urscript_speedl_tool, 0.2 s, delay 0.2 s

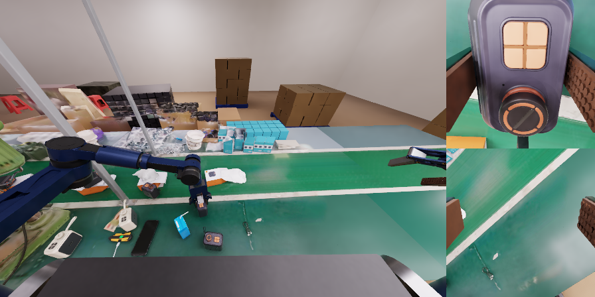R 510 267 233, 3 82 57, 78 34 -52, 75. L -120 671 357, 0 100 0, -96 0 -29, 54. Base. Camera 760, 0 62 79, 100 0 0

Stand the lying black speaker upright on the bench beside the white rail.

speedl(in_tool([0.000, 0.000, 0.000, 0.00, 0.00, 0.00]), a=5) # right
rq_move(2) # right
speedl(in_tool([0.000, -0.001, 0.022, 0.00, 0.00, 0.00]), a=5) # left
rq_move(102) # left
set_base([0.000, 0.000, 0.00])
